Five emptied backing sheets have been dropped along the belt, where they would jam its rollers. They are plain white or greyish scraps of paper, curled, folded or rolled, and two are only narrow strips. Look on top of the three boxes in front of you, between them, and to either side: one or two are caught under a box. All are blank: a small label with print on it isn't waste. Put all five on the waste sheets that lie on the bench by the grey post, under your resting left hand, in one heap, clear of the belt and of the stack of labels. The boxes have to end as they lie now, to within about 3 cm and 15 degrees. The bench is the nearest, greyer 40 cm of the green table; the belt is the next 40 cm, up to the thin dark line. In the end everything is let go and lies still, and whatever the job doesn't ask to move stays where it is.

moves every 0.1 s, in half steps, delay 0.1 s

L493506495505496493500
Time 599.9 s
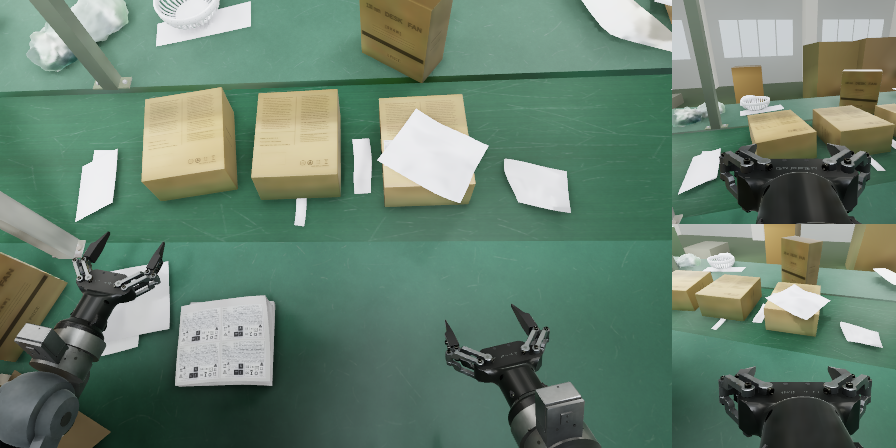C567 R538680287483557580598501520102e525642141 L397678321517526595598504482102e363654159

L486514491508492488500
L471536480511484477490
L463542474518478466490e519484473
L452556476515474457484e509492486
L449560482514474453489
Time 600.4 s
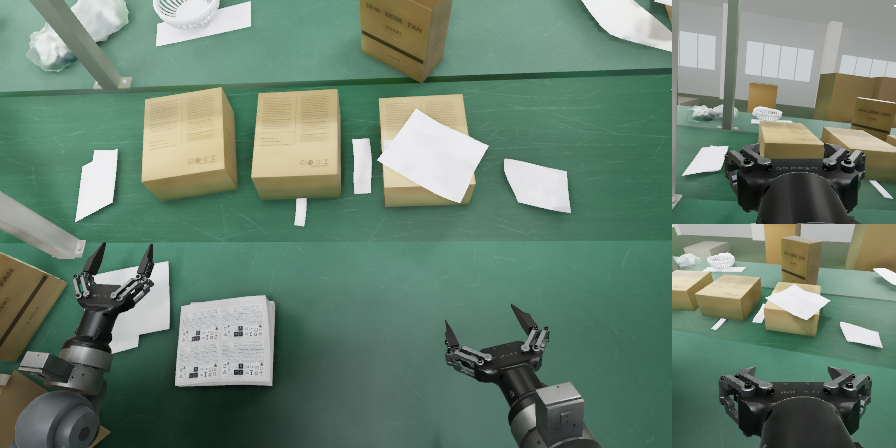C567 R538680287483557580598501520102e525642141 L391681318508510599599484494092e368652155

L442550495511474450485
L442546504507476448490e494518524
L440532516506476447487e473518530
L444532521503478446492
L445524525502480445488
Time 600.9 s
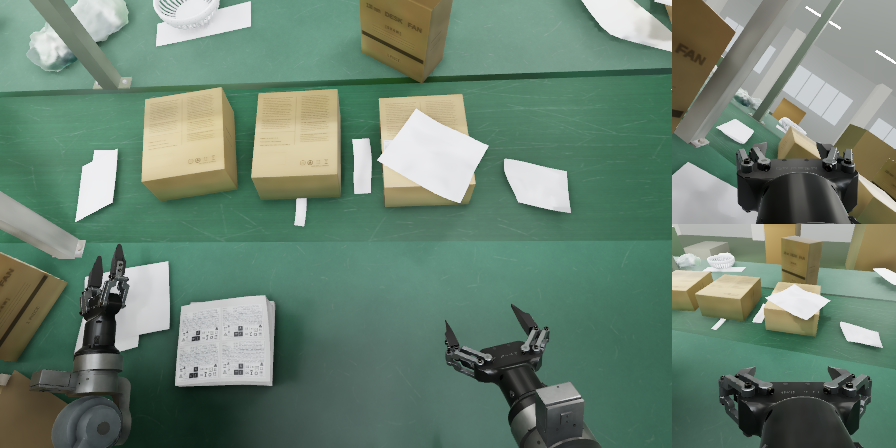C567 R538680287483557580598501520102e525642141 L376691319487502599579439512072e370656158

L439522528502480445491e496520528
L439516533500478446487e488520535
L444518536499478448491
L445516541497476446487
L441516545496472447491e503530551
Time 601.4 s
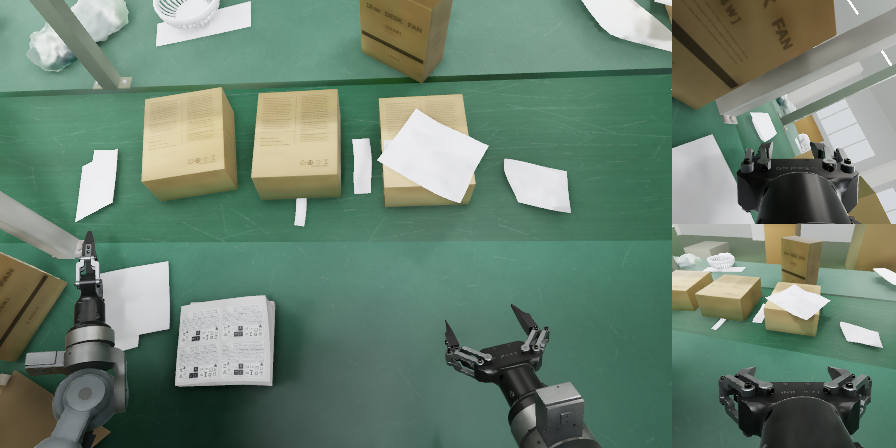C567 R538680287483557580598501520102e525642141 L361697327471514595535409524054e372663167

L446512556490470450485e492536572
L451512565486470454489
L458516567488472460487
L460532563488474465492e507534598
L471548539491486481495e495518563
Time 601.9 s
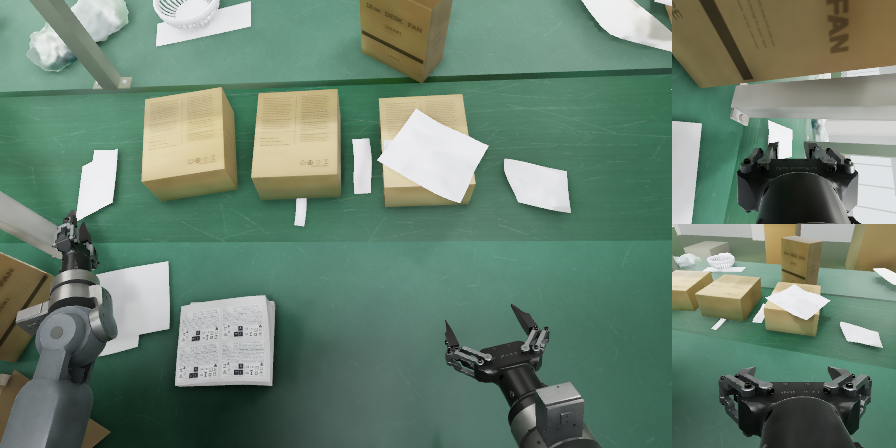C567 R538680287483557580598501520102e525642141 L349703341459539582486408537035e375672185

L483544523
L494538503
L497514500
L500502500
hold
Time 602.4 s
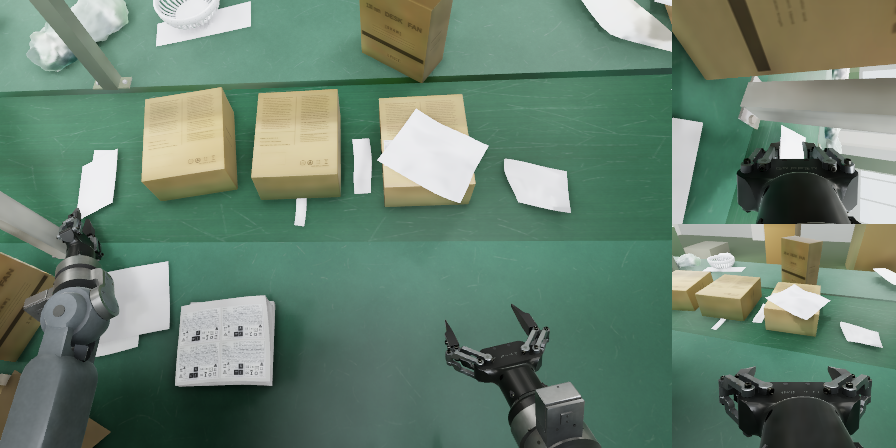C567 R538680287483557580598501520102e525642141 L346710345458543579481410539032e375674192

L500508500
L500514500
L500518500
L500516500
L499510499e486496502
L499512499e483496502
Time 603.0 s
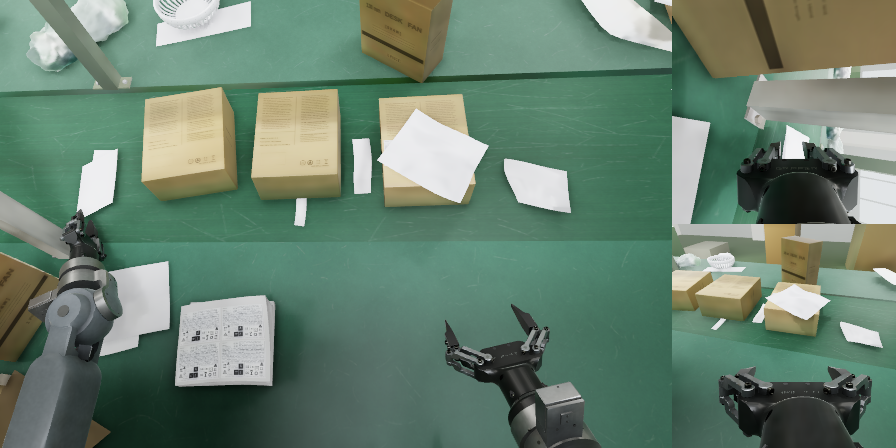C567 R538680287483557580598501520102e525642141 L346713345458543580480410539032e376674192

L500512500
L503520497
L501518499
L501512499
L501512499
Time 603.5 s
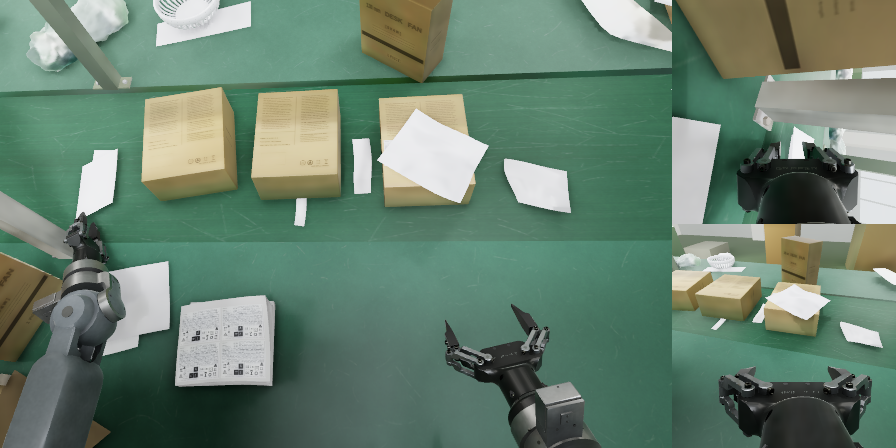C567 R538680287483557580598501520102e525642141 L346715345457543579481410539032e374674193

L503514500
L501520499e491498502
L503524497e490498504
L500500500500500500500
L500500500
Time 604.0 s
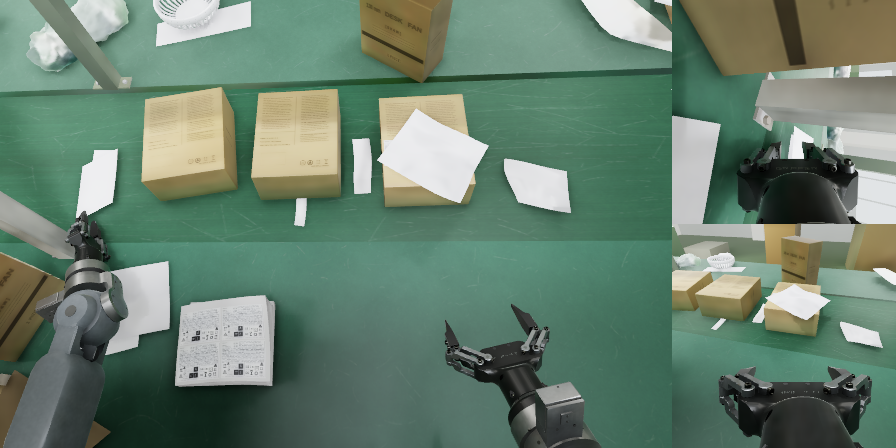C567 R538680287483557580598501520102e525642141 L346716346457541580481409537031e373674193

hold
hold
L492502515
L483502532
L478502538
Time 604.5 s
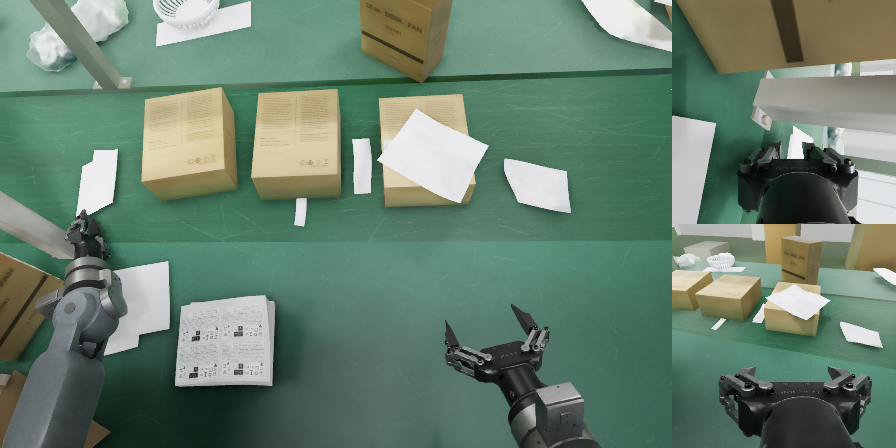C567 R538680287483557580598501520102e525642141 L345716348457542580481409537031e373674195

L474502537
L483502517501500501485
L494500500501500501485
L502500493499500501473
L503496495500500500480
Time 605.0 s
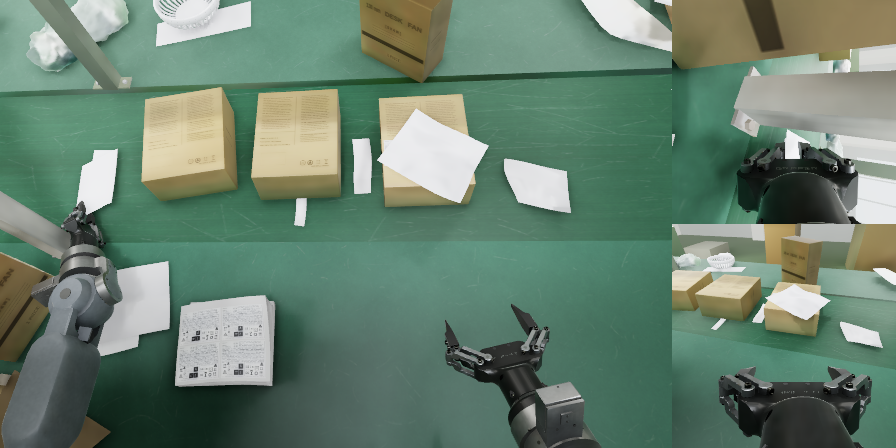C567 R538680287483557580598501520102e525642141 L342716353457541580481409537014e372675200

L504482496507500505490
L505484490511500506494
L506472492514500506495
L502462496514500506500
L530442479508500506500
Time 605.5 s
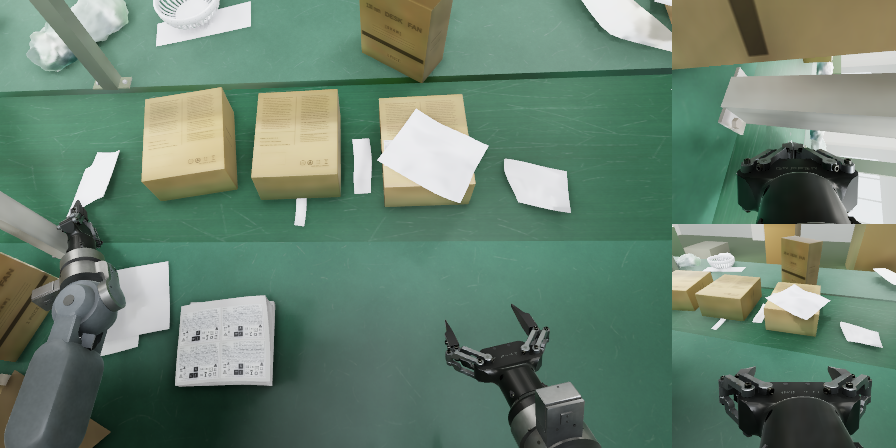C567 R538680287483557580598501520102e525642141 L342709353455531584486405528001e373674197

L558428459
L553450472
L520476493
L497496500
hold
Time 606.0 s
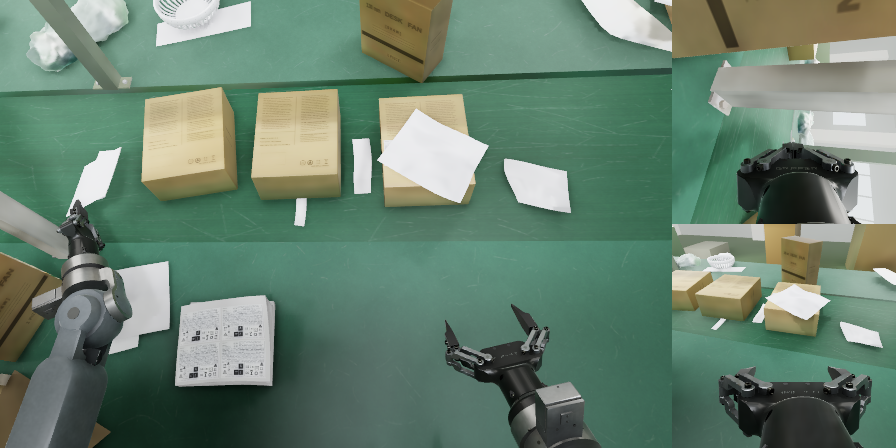C567 R538680287483557580598501520102e526642141 L350699348455528585488404526001e374674191

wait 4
R491506514499502501500 L508496485
R481510527498502504500 L516494470499502499499
R460516554501502507493e535528536 L534488445497504500499
R451524571500504508493e542538551 L547482426497506500499
R429536582497504511489 L545482401499508501499
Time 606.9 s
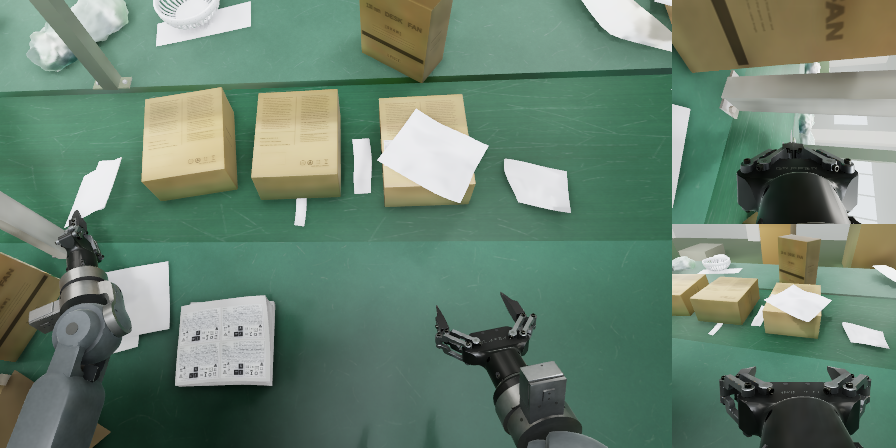C567 R534683294484558580599504516099e530646147 L353698340455529584489404527001e374670183

R422536596497504511493 L535478386501508504499e510442379
R407536594497502505489e619514600 L518482376503510506499e505424370
R405540582495500497492e607514614 L504484376504512507499
R388538570495498494487 L496492372501514504499
R387534569496496487490 L502500373499518499499
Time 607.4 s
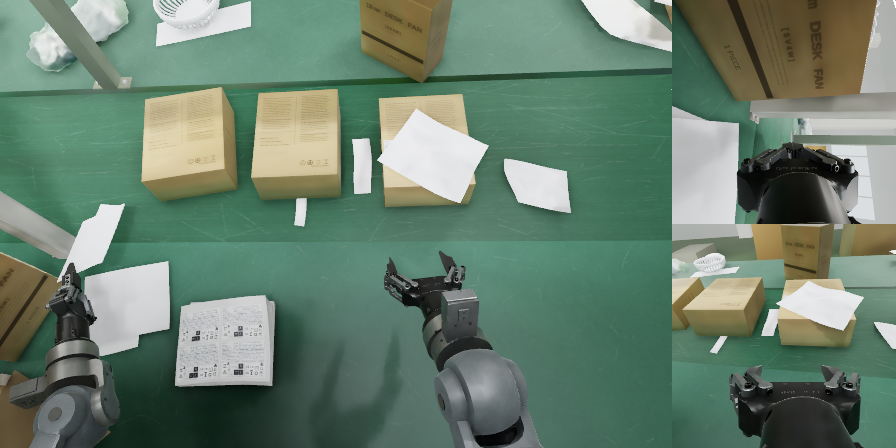C567 R514692316487560579599508510084e549654170 L358694310462526589496404527001e373653154

R378532558495496483486e545530661 L503508380496520493499
R378528555495496480490e528526676 L504520387495520488499e441370440
R374526551497498484486 L506538417498514491499e446418473
R374526551499504487490 L508558442496508496499
R369530542501514499484 L508562464
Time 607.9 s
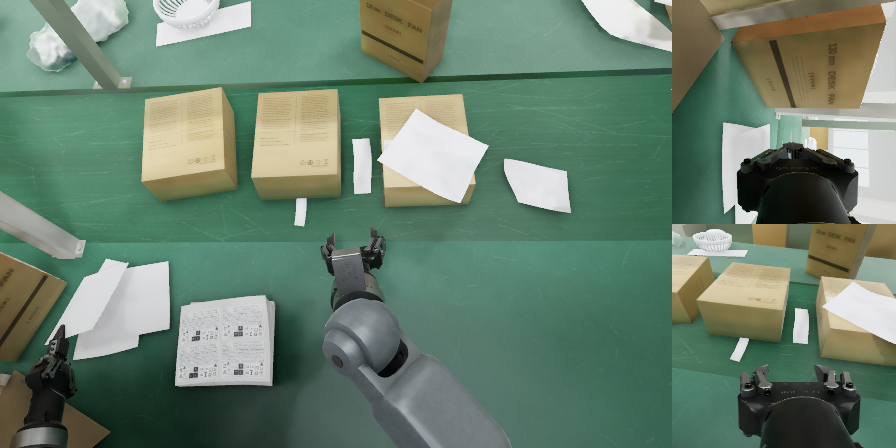C567 R487700330497564577599494509065e551664206 L359699284477529593494404529001e364626137

R369530539505520509489 L504552478
R393544536504520513488e405534558 L505530490500500500523e481508512
R420554539502516511493e438514563 L503512497500500500523e471500513
R468548539503508503500 L503504500500502500518
R490544528 L503500500499500499506
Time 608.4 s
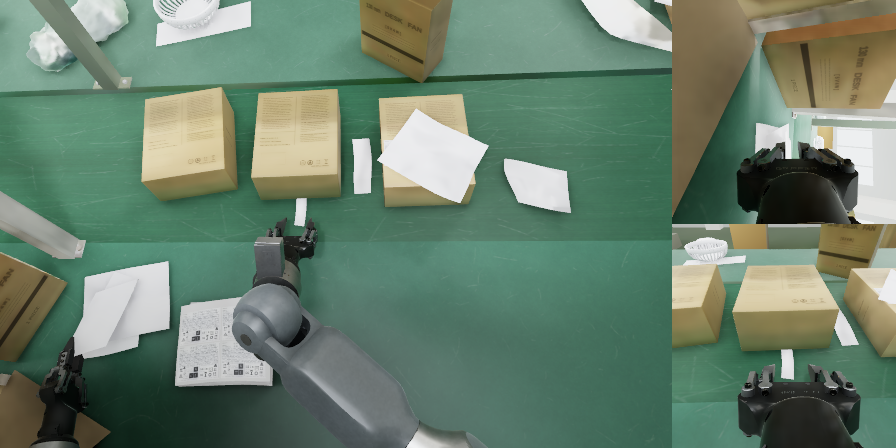C567 R461709340505561579600501493048e528674222 L360707280478530593494405530020e362627139

R505526514
R501508504e509494519
Re509494516
R501498504
hold
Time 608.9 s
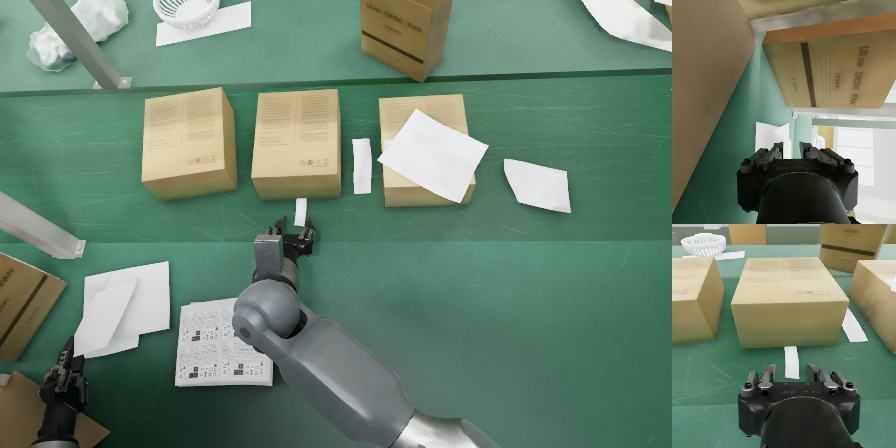C567 R461713343505561579600501493047e528673226 L360707280478531593494405530023e361627139

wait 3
R503504500
R506508500
R506508500
R503510500e516490521
R500514500e518490524
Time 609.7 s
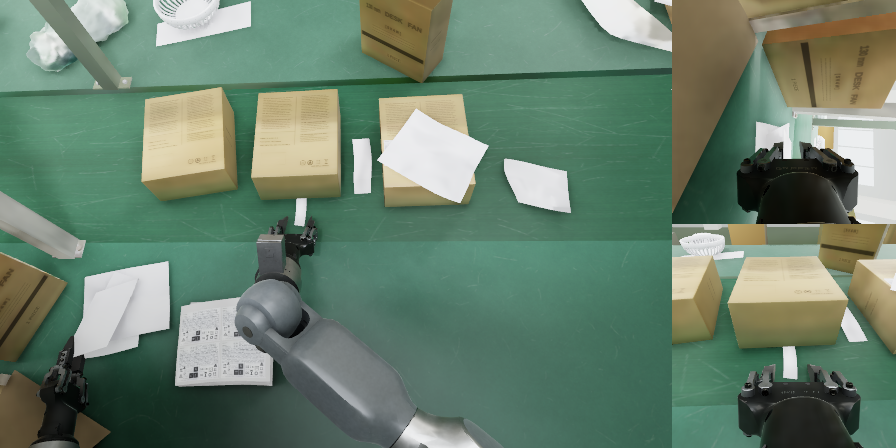C567 R462714343505561579600501493047e529673226 L360707280478531592494405530023e361627139

R501508501
R500510500
R500512500
R500510500
R500510500e508494512
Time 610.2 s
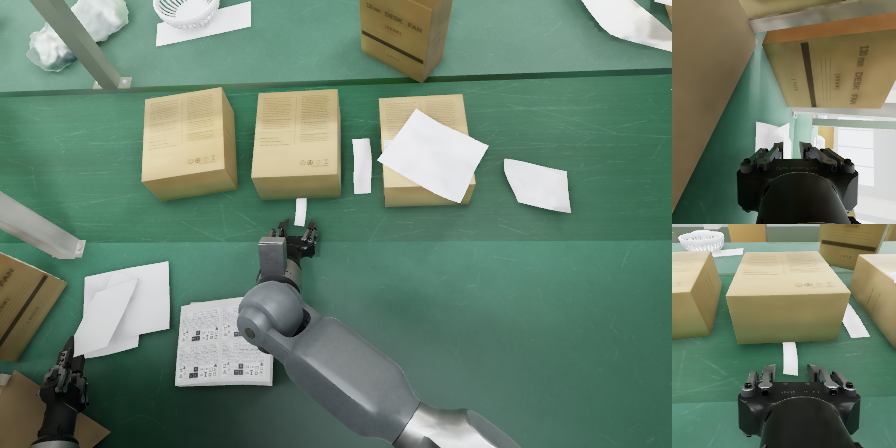C567 R462717343505561579600501493047e531672229 L360707280478531592494405530023e361627139

R500512497e509494513
R500500500
R500500500500500500500
hold
hold
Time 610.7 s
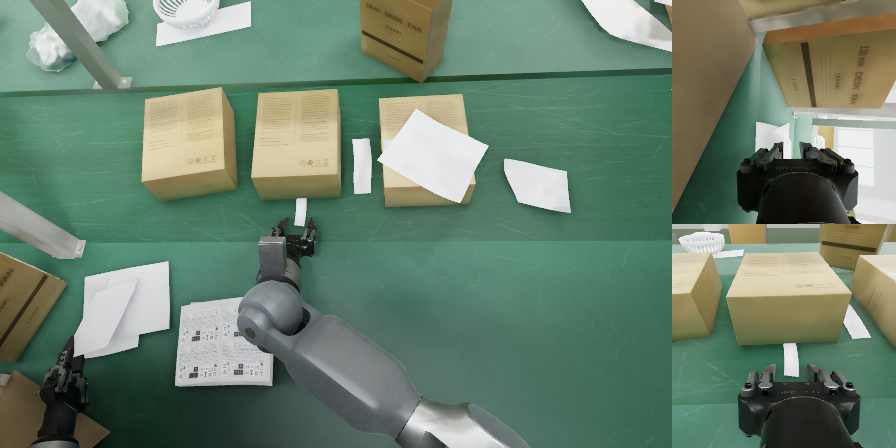C567 R461717344505561579600501493047e532671230 L360707280478531592494405530023e361627139

R501502499500500500467
R500502500500500500467
R499502499500500500476
R500502497500500500493
R499502496500500500494
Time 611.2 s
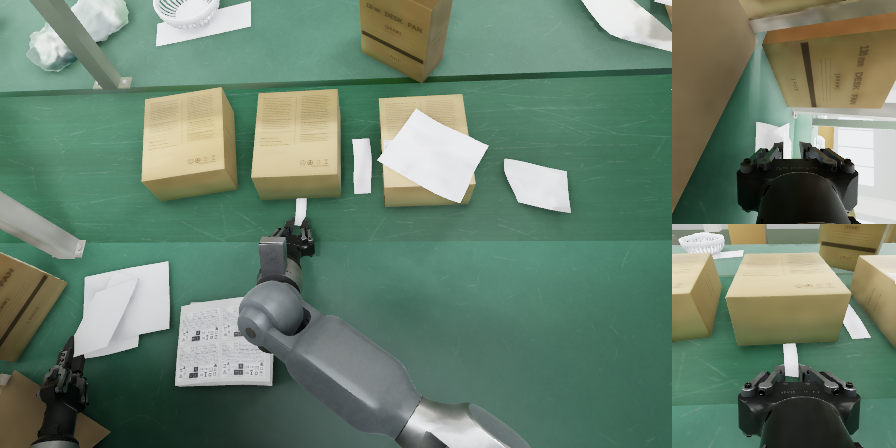C567 R462717344505560580600501493020e532671230 L360707280478531592494405530023e361627139

R499502496500500500494
R498486486500500500494
R497470479499500501504
R492464461
R496466453
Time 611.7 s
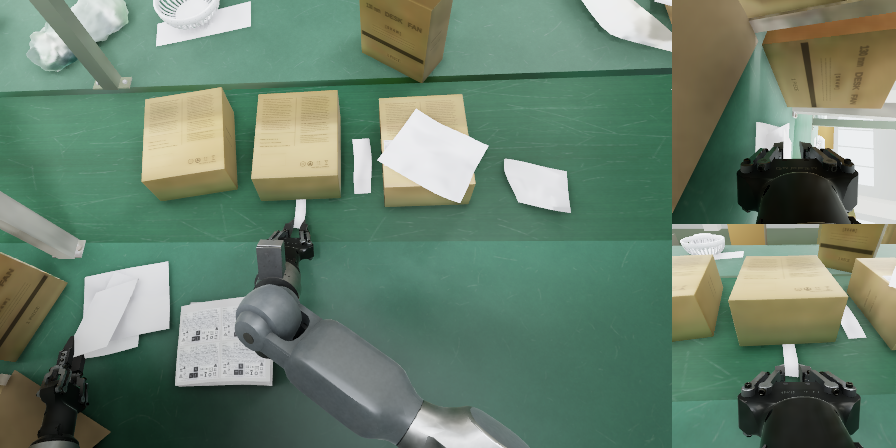C567 R462714341506561579600501492020e533671229 L360707280478531592494405530023e361627139

R495482464
R493486468
R496484469
R493484466
R497488479
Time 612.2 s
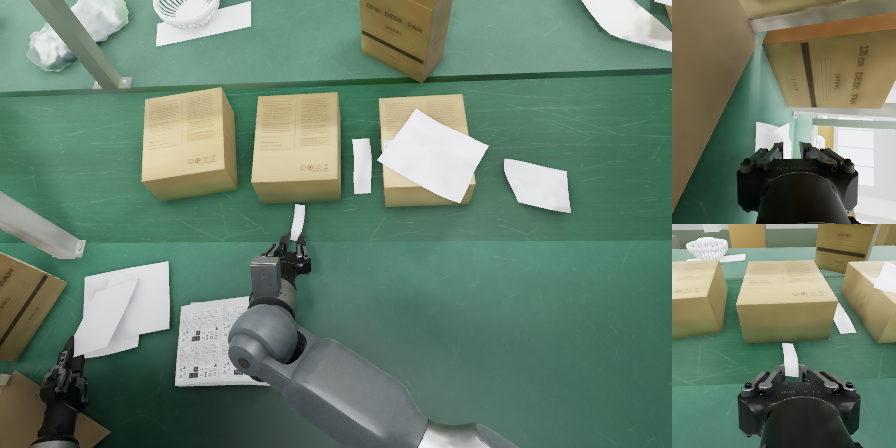C567 R461709332505561579600501492020e535671224 L360707280478531592494405530023e361627139

R498474483
R500458479
R495466486
R499484496
R501496501
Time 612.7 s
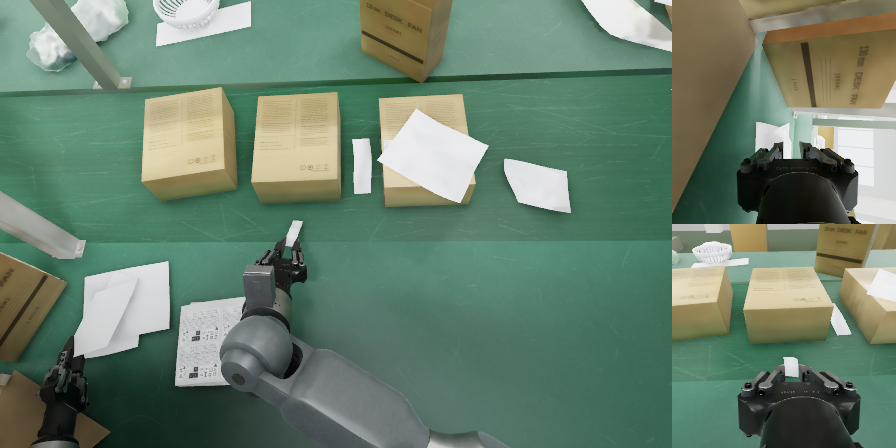C567 R460703328505561579600501493020e535672222 L360707280478531592494405530023e361627139

R501498501
R501478501 L505500482
R501458501 L509498465
R469446514504480502500 L516482446
R442446525507460502500 L518462436
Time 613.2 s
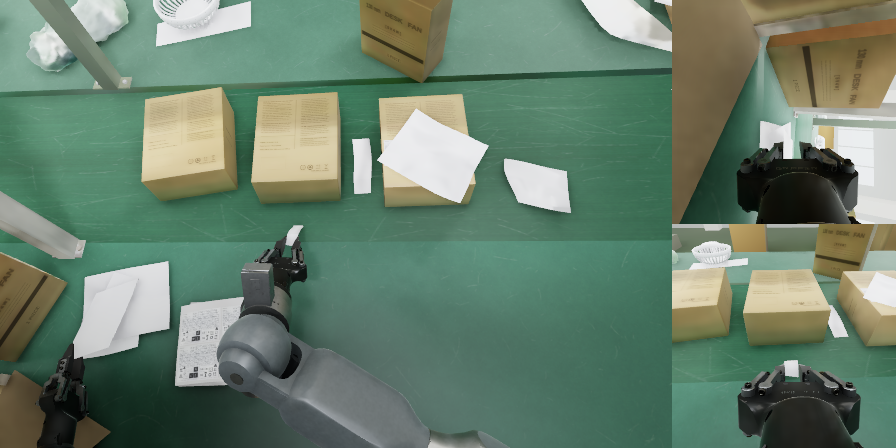C567 R459699327503561579600501495020e536671224 L361706275478531592494405531023e361622137

R425464527510448499500 L512418457503502500500e484410476
R408478520510440499500 L505382485507502502500e475400484
R396492491508440500500e554444575 L504372504520508504518
R388494471510442502500e537448574 L504386504528512504518
R377498446508446500500 L499424501522512504521
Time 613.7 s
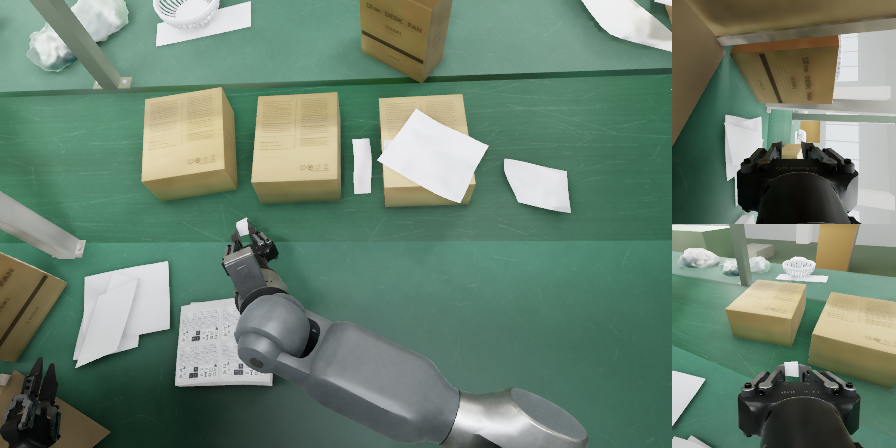C567 R435693328462555574590503544020e546662237 L363683268481522596496403522033e360603132

R382498439508452500500 L497448500517508504512
R375500432505454503500 L497474500510504502506
R377502438505458503500 L499494499
R374504443504462502500
R370508447503464500500e434492570
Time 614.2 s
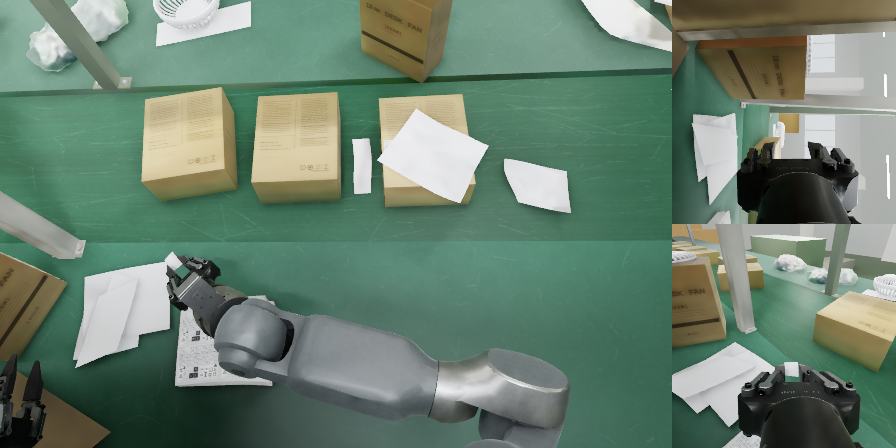C567 R403693312433550555564501577020e543658249 L363674268486512598498401512049e358599132

R389524454501468499500e436490563
R410540460501472499500
R466564474500486497500
R509574484
R528570489 Le490500504
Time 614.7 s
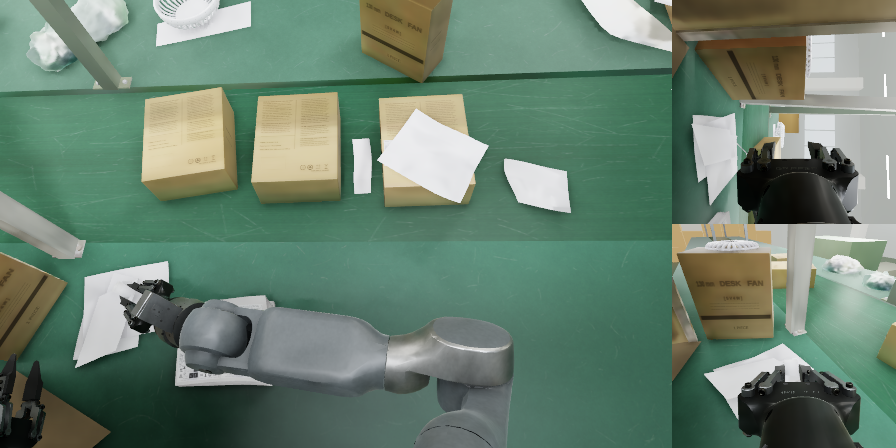C567 R383701301422549540546500589020e531657259 L363674268486512598499401512049e358599132

R523560487 Le488500505
R512530495500500500531
R506516497500500500531
R500504500500500500523
R501504499500500500507
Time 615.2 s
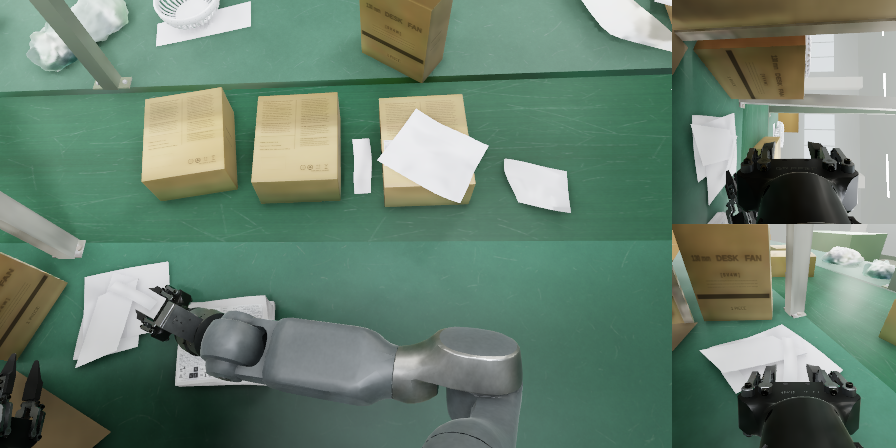C567 R386710300423550540546500589046e534658256 L363674268486512598499401512049e357599132

hold
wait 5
R509484495
R517466492
R540438494501504501500
R558420502501508501500
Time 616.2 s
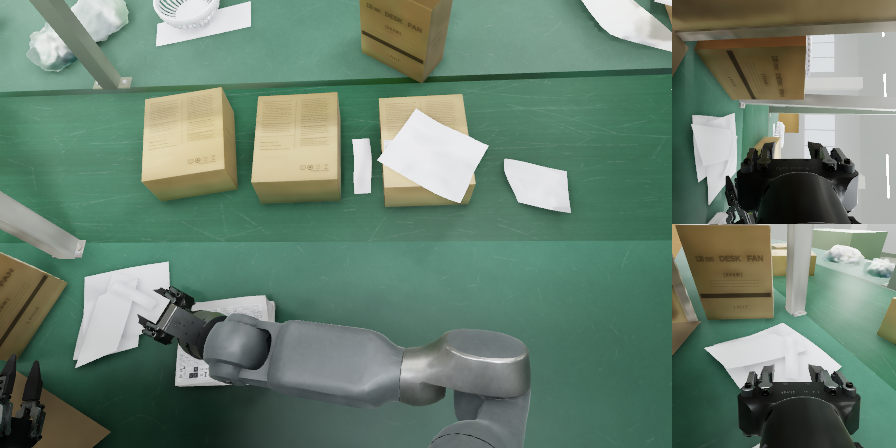C567 R390708298423550540546501589050e537657255 L363674268486512598499401512049e357599133

R588436529503520503500
R607456557507532505500
R621486564504538504500
R620494559503538503500
R623502559503540503500
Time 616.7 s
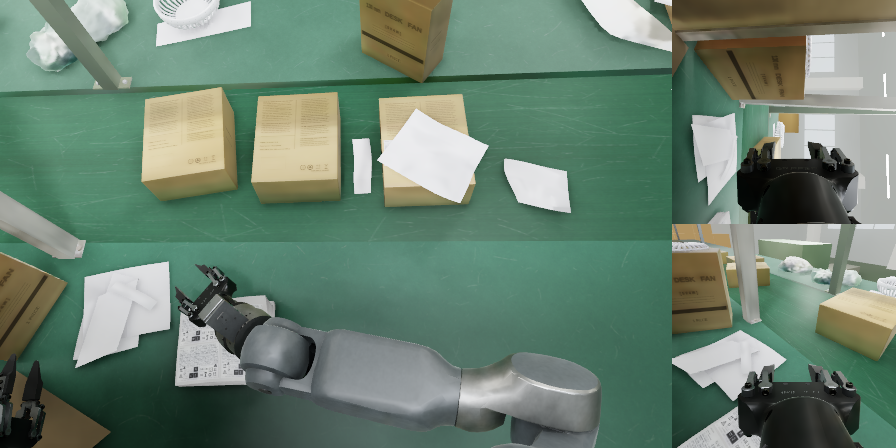C567 R415698309434547559566499575050e553653245 L363674268486512598499401512049e357599133

R623504557503540503500e540502427
R626512551501540501500e531506424
R629512551501540501500
R629514551501540501500
R629516551503542503500
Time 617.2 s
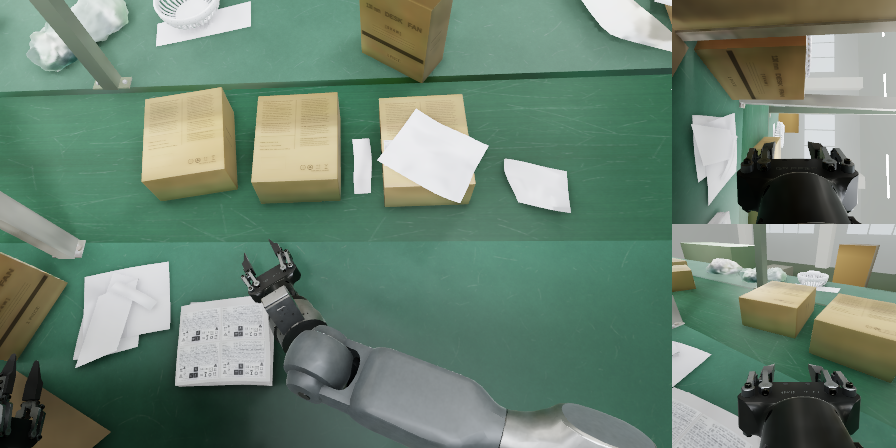C567 R447700323459545579588499547050e562653230 L363674268486512598499401512049e357599133

R630520547504542502500e506510447
R632524543503542500500e497514446
R632528543501544501500
R629526543504544502500
R605526554504534502500
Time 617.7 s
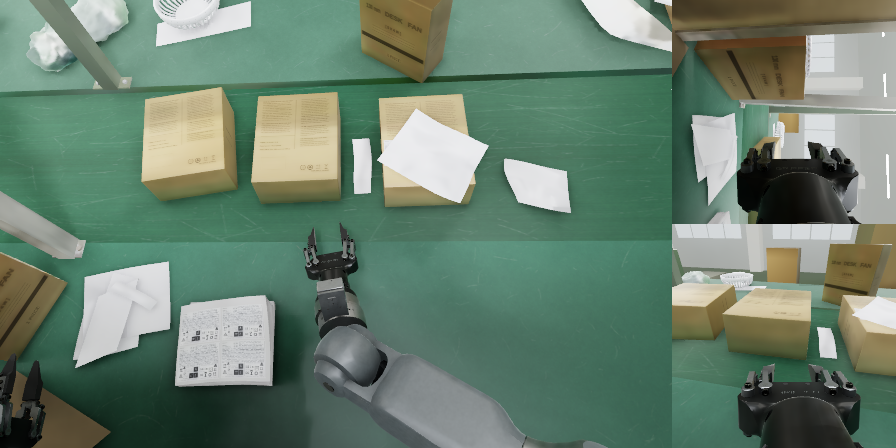C567 R480705335491541590599500511050e563654220 L363674268486512598499401512049e357599133

R580530563501526501500
R549524576503516500500e465528515
R525518582503506500500e461528522
R513516569
R511510557
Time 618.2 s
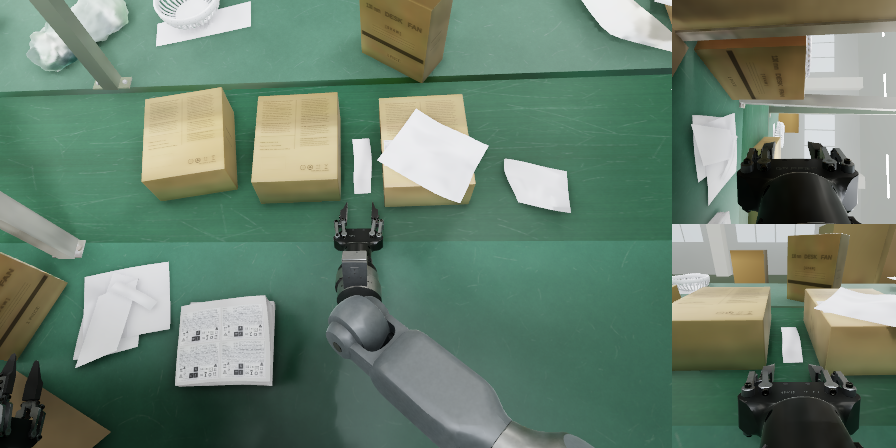C567 R493712351504540591600501496050e557659222 L363674268486512598499401512049e357599133

R502502533
R502498514
R501496504
R501496504
R500496506
R500496506
R500496503
